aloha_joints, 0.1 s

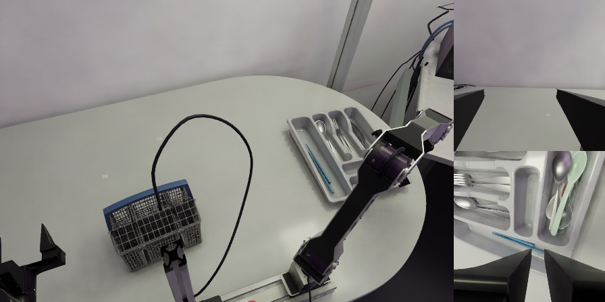R joints -68 117 90 -68 -26 18, 203 -604 118, 37 23 -90, -92 -2 -38, 16. L joints 4 1 2 -1 5 -4, 238 292 232, 100 0 1, 0 -100 3, 89. Camera -213 -5 867, 62 -23 -75, -34 -94 0
[0.064, 0.024, 0.034, -0.013, 0.079, -0.065, 1.00, -1.181, 2.041, 1.573, -1.179, -0.447, 0.308, 0.18]

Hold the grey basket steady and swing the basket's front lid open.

[0.064, 0.024, 0.034, -0.013, 0.079, -0.065, 1.00, -1.167, 1.937, 1.421, -1.130, -0.524, 0.172, 0.13]
